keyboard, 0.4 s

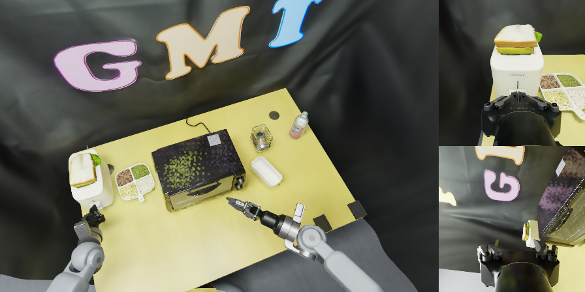R 54 979 307, -89 6 45, 13 98 12, 80. L -497 1223 357, -28 58 77, 94 1 34, 3. Camera 1338, 2 88 47, 100 -2 0

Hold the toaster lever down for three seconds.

L> d5 r46 s14 z43
